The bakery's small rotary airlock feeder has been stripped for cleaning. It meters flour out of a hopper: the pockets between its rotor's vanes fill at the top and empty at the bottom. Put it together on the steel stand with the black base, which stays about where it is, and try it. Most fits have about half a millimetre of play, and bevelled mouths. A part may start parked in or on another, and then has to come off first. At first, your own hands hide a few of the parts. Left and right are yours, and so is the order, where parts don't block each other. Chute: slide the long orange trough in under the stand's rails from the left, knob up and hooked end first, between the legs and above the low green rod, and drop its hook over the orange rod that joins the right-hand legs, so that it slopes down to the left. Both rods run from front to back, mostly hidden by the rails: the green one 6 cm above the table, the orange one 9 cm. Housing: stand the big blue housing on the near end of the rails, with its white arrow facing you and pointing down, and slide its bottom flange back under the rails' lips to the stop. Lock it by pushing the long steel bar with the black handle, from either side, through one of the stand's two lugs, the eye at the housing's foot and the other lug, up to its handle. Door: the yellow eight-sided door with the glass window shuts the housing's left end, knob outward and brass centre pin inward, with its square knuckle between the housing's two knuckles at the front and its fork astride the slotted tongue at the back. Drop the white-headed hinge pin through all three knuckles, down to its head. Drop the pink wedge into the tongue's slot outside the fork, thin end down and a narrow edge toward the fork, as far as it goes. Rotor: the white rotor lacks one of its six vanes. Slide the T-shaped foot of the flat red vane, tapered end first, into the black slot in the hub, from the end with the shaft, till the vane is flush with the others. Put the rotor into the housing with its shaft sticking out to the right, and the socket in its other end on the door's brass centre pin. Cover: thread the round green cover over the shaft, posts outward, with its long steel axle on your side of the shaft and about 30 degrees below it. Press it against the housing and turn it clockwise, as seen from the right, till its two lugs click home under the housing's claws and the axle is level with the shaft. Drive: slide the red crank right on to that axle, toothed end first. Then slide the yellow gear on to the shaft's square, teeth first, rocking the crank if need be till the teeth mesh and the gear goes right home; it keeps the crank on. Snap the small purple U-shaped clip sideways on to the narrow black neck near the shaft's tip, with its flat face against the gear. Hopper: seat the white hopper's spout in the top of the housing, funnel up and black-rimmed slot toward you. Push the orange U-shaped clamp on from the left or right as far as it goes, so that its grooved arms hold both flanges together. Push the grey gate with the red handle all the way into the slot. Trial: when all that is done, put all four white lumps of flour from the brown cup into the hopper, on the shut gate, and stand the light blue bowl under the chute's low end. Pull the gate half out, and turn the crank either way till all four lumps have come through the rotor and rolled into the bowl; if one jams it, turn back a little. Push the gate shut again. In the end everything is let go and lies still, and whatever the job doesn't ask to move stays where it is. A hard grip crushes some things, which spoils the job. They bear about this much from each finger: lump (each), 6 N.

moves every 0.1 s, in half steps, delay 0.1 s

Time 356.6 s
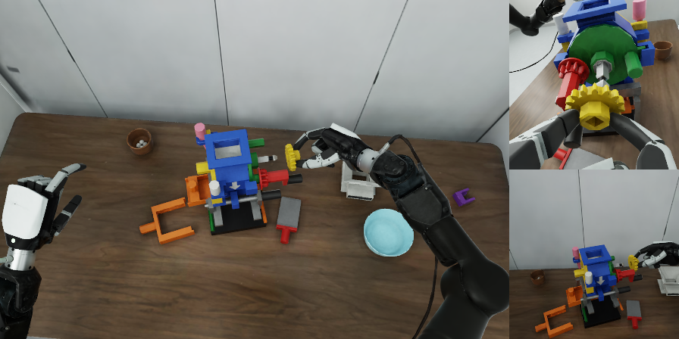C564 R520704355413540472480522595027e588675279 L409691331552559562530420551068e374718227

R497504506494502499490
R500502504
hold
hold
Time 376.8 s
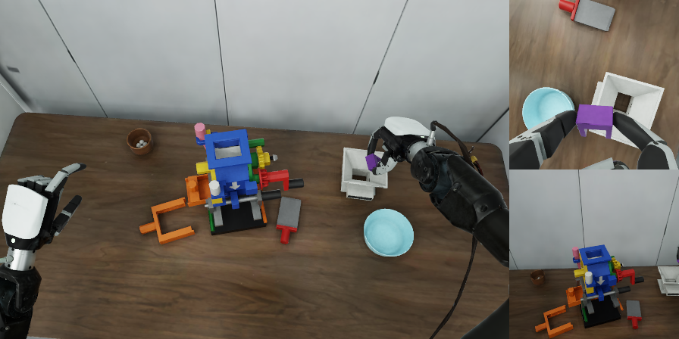C564 R561705353477595481486516598033e595642273 L409691331552559562530420551069e374718227

R427472512492502523490e470476527
R429470514494502521490
R431470516496502520490
R431472512494502523490
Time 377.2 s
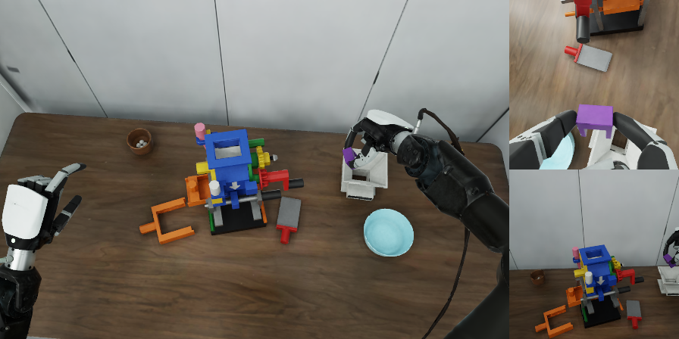C564 R547700354461589476485520597033e591640277 L409691331552559562530420551069e374718227

R426474508490500525490e468484525
R432476508490500523490e468480525
R433476510492500521490
R429476510492500523490
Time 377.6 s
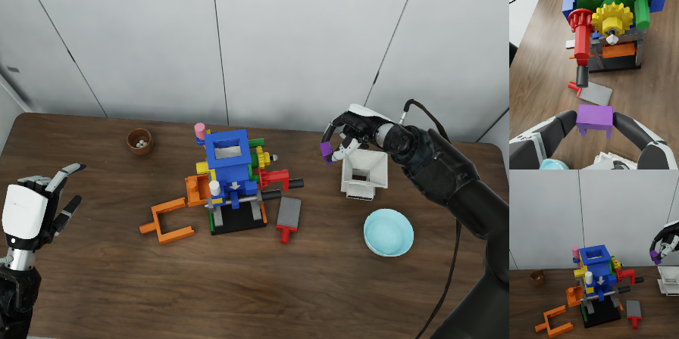C564 R535695355446579470483524596033e586638281 L409691331552559562530420551069e374718227

R434480506492500521490
R434484504490500523490e468492523
R438486503488500523490e468490523
R448490506491500517490
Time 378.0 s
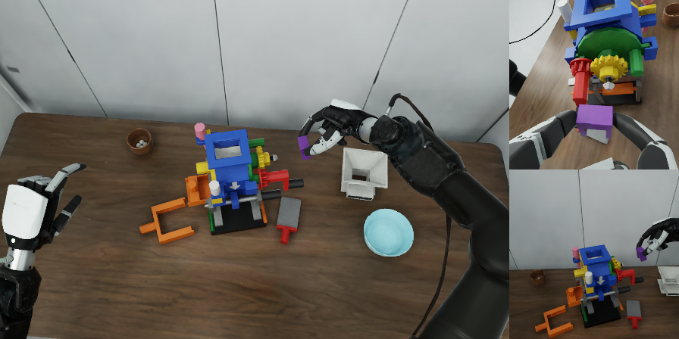C564 R522691356434567465479528594033e582638285 L409691331552559562530420551069e374718227

R464490507497500510490
R468494503495498510490
R468496503493500513490e477490512
R466496503495500512490e475484512
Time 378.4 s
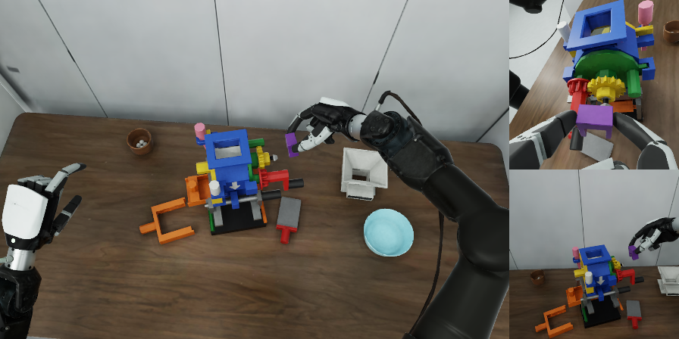C564 R516689357428559463477530593033e578638287 L409691331552559562530420551069e374718227

R476502502496500504490
R480496506498500504490
R480494506499500506490
R478494504499500508490
